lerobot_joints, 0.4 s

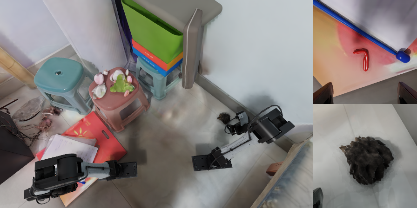R joints -65 117 48 -19 -45 -86, 231 -474 69, 65 28 -71, 38 -93 -2, 98. L joints 102 106 50 -33 0 88, -57 534 77, 0 1 -100, 23 -97 -1, 67. Camera -105 41 1089, 45 -3 -89, -9 -100 -2
{"right_j1.pos": -65.0, "right_j2.pos": 117.2, "right_j3.pos": 48.3, "right_j4.pos": -19.2, "right_j5.pos": -44.7, "right_j6.pos": -85.8, "right_grip.pos": 100, "left_j1.pos": 101.8, "left_j2.pos": 105.8, "left_j3.pos": 49.7, "left_j4.pos": -33.4, "left_j5.pos": -0.1, "left_j6.pos": 88.2, "left_grip.pos": 68}

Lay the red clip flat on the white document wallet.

{"right_j1.pos": -65.0, "right_j2.pos": 117.2, "right_j3.pos": 48.3, "right_j4.pos": -19.2, "right_j5.pos": -44.7, "right_j6.pos": -85.8, "right_grip.pos": 100, "left_j1.pos": 103.3, "left_j2.pos": 111.2, "left_j3.pos": 48.7, "left_j4.pos": -28.1, "left_j5.pos": -0.2, "left_j6.pos": 90.2, "left_grip.pos": 44}
